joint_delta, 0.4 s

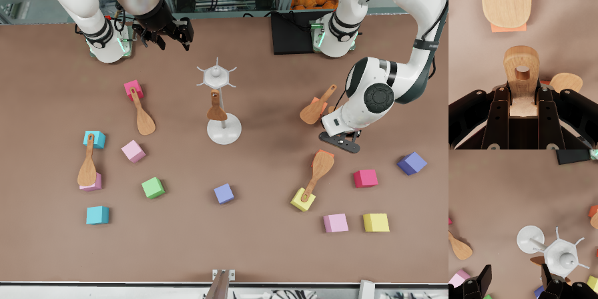R joints -48 15 102 -92 -4 94 -116, 366 -101 494, -11 17 -98, 18 97 15, 67. L joints -5 8 -9 -129 4 128 9, 482 418 152, -15 6 -99, -44 -90 2, 26. Camera 849 48 1079, -31 -3 -95, 0 100 -3

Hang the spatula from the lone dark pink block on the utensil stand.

R357595657383415515477493 L484426475437483546537474
